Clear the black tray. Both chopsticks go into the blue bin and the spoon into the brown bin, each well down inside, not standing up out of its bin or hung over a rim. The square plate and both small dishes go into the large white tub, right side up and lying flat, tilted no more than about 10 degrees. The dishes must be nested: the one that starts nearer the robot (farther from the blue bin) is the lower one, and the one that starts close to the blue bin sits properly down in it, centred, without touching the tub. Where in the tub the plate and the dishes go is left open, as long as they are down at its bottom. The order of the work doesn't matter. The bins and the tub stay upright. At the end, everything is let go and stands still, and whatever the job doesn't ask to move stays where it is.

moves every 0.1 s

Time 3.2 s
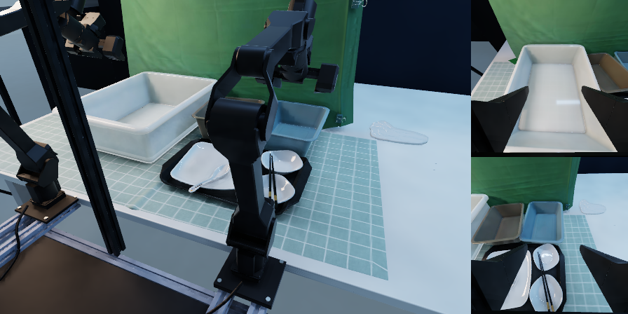C532 R539564434525568569593503463087 L399557491527564572593501464087

R488509497
R476519493
R462527489494504504486
R453533486489508508486
R445536484483512511479
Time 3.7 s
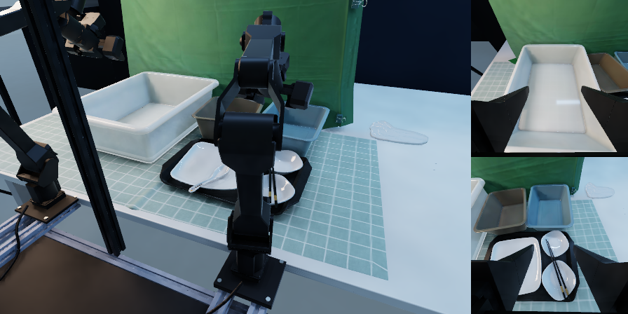C532 R525574429525574562591504458065 L399557491527564572593501464086

R444538483479514512491
R442538484480514511476
R445539485482513510492
R446541486487509508481
R448542487491506506500
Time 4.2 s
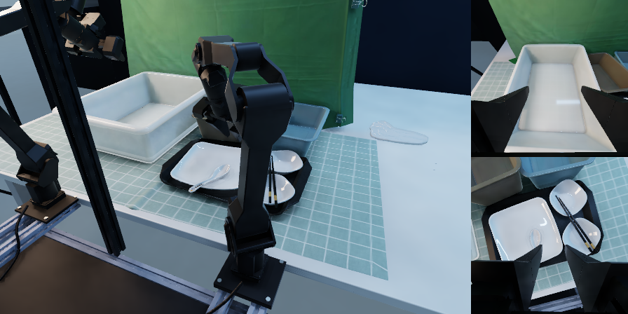C532 R495596420522594528578500438031 L399557491527564572593501464086

R451544488495503503494
R455543490498501501506
R466537492
R474531495
R488517498
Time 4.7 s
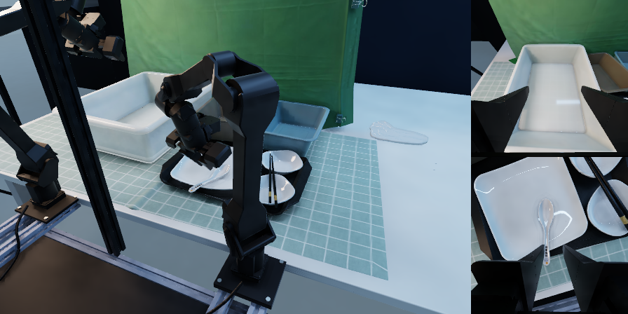C532 R478614415521595525577499437030 L399557491527564572593501464086

R496506499
hold
hold
hold
R497505507500498500500
R495511515501497500500
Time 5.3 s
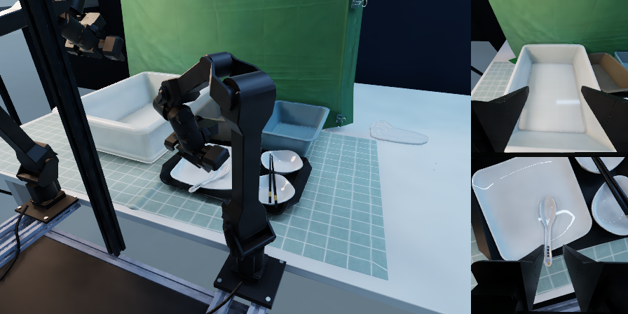C532 R477615415521595524577499437030 L399557491527564572593501464086

R498518514
R503522510
R505524507
R505524507
R504519506
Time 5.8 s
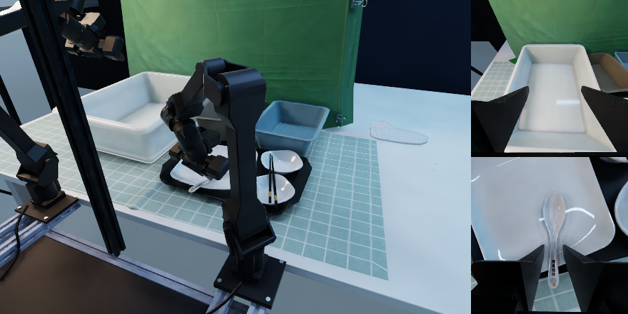C532 R478626421521594526579500438030 L399557491527564572593501464086

R503516505
R501508503
R500503501
R500499500500500500469
R500500500500500500469
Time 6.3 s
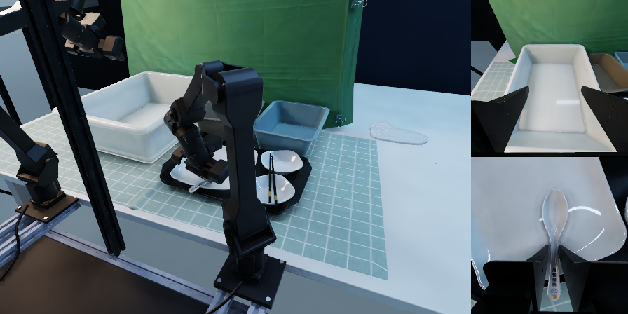C532 R479630422521594526579500438016 L399557491527564572593501464086

R500500500500500500484
R500500500500500500491
R500500500500500500491
R500500500499500500491
hold
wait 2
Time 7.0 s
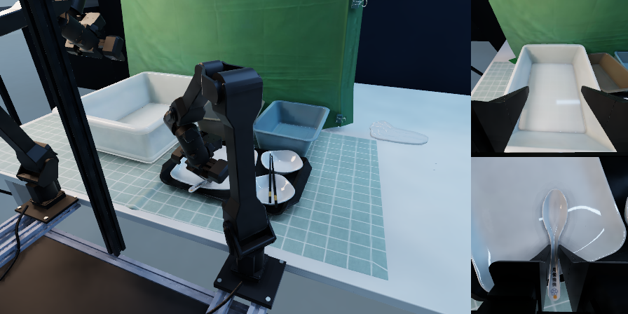C532 R479630422521595525579499438010 L399557491527564572593501464086

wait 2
R501487502
R502474503501500500491
R509466522506500502491
R517465538509500502491
R522463551512500502491
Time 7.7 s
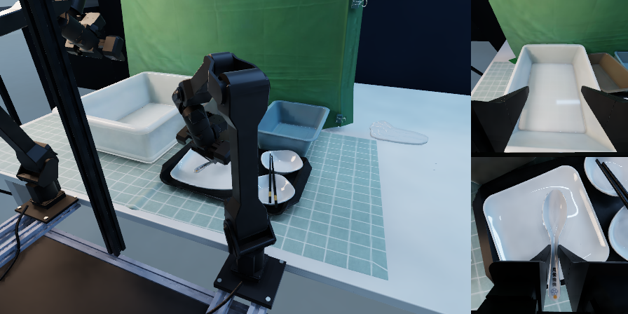C532 R482619430519593531579505438010 L399557491527564572593501464086

R523463553513500501491
R525464555512500501491
R524464555511500500491
R523465555510500499491
R523466557510500499491
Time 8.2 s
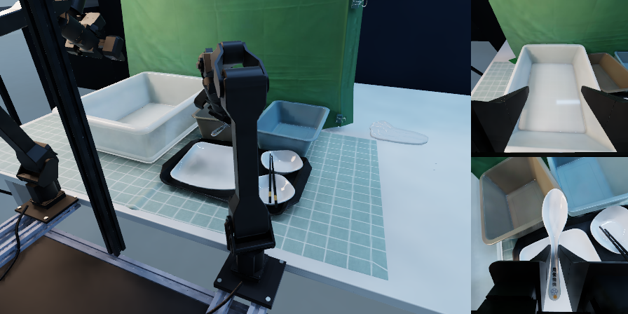C532 R494600461517585550579519441010 L399557491527564572593501464086

R521469559511497501491
R519471560511494502491
R513479563510490504491
R506485565509488506491
R491506560506486509491
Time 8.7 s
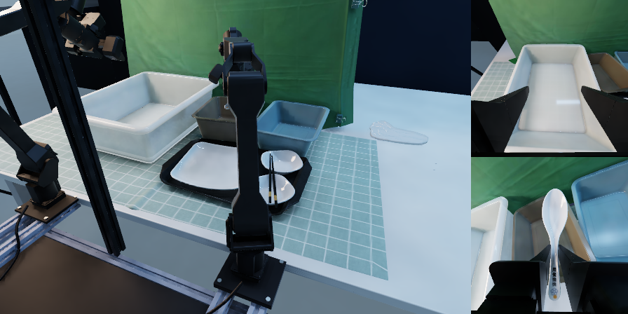C532 R500591493503576565584534457010 L399557491527564572593501464086

R478523554502484511491
R467540537497487510491
R462547523495490508491
R469547513496495504491
R480545511498498502491
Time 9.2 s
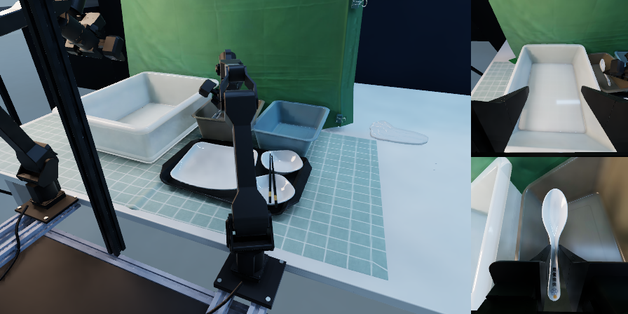C532 R485612507481578560584544469010 L399557491527564572593501464086

R491537508
R495531507
R495525505
R497521505
R498512503
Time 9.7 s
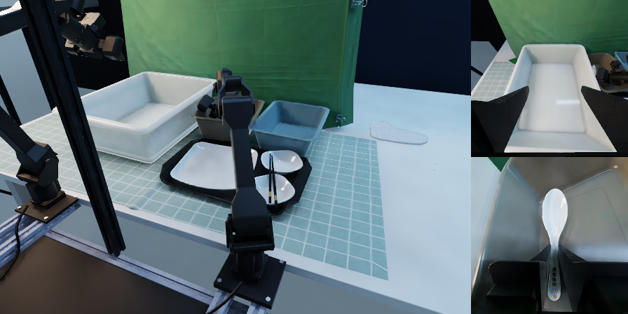C532 R483626509481578560584544469010 L399557491527564572593501464086

R500504501
hold
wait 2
R500499499500501500517
R500499500500500500517
R499500500500500500515
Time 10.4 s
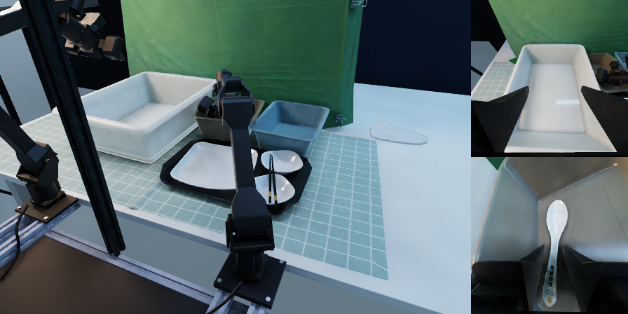C532 R483626509482578560584544468027 L399557491527564572593501464086

hold
R503485497
R505470493
R508455489 L507502491504503501500
R508447486500499499500 L515504483507506502500
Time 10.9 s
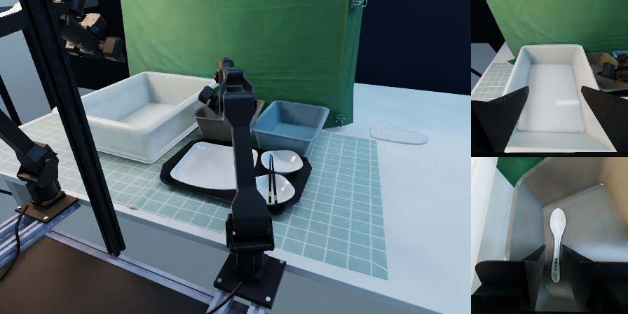C532 R485613507482578560584544468025 L401558488528562573592503462086

R508454467498498496500 L523507474512515506496
R506464449497497494500 L527511469516523511500
R506475438497496493500 L531513463519527515485
R506483435497495492500 L534517460518528516491
R510489433496494491500 L535521457517528516483
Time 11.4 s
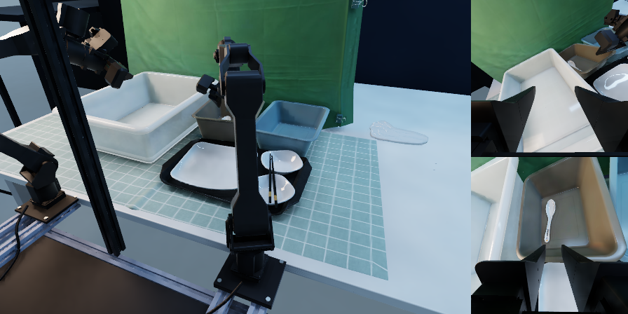C532 R488598483486582555589535472025 L415563473546550573569531435064

R513492433496494490500 L535524456517528516493
R519500433496494490500 L535528456516528517480
R522506434497494490500 L535531455515528518494
R527512437497495491508 L533536456514527519479
R529515438498495491508 L531539456514527520494
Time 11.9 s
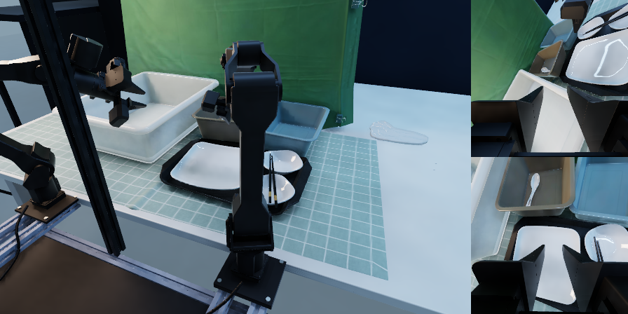C532 R499598447494587549597517481032 L434579449566551555511566426030

R531518440499496492508 L528543459513527520482
R532520441499496493500 L526544461513528520500
R532522442499496494505 L523547465513528521494
R532522442500496494505 L520550467513528521506
R530523444500497494500 L515550473512526520500
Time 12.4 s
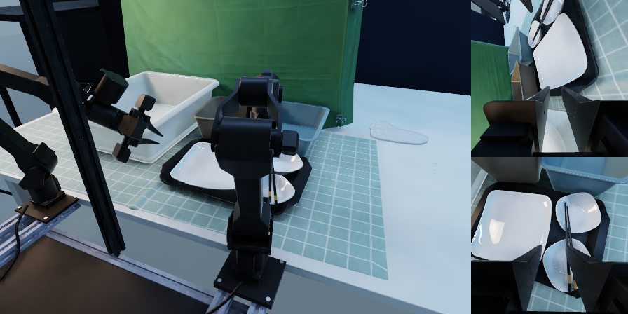C532 R516608417500587549599506488039 L446602431567566534454573451019

R528521448500497495500 L511549478511525519500
R522518458499497496500 L506542486509519515500
R518517465499498497500 L504535491506514511500
R509509482 L502519496503507505500
R503502495 L500506499501503502500
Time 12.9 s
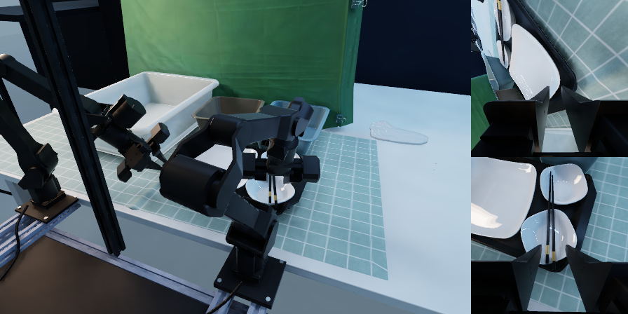C532 R524615400502587548600502492039 L448618425561575525430566474019

hold
hold
hold
hold
R500509507 L505509500
R499520512 L510519499
